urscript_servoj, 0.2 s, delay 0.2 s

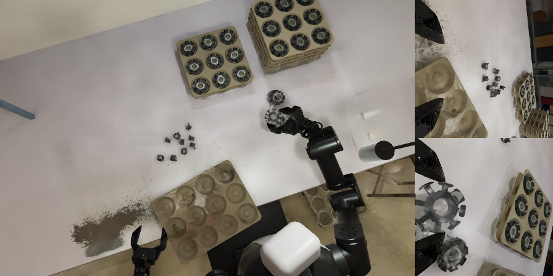R joints -24 -29 7 -106 -5 70 40, 585 -257 124, 61 36 -71, 50 -86 0, 86. L joints 32 7 60 -141 1 46 -76, 272 439 181, 76 -31 -57, -37 -93 1, 92. Camera 334 166 1464, 18 -6 -98, -31 -95 0
servoj([-0.4201, -0.4994, 0.1292, -1.8459, -0.0801, 1.2173, 0.6901]) # right
rq_move(18) # right
servoj([0.5608, 0.1232, 1.0437, -2.4532, 0.0110, 0.7952, -1.3325]) # left
rq_move(0) # left

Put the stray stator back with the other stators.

servoj([-0.4073, -0.5509, 0.0815, -1.8340, -0.0930, 1.1900, 0.7260]) # right
rq_move(132) # right
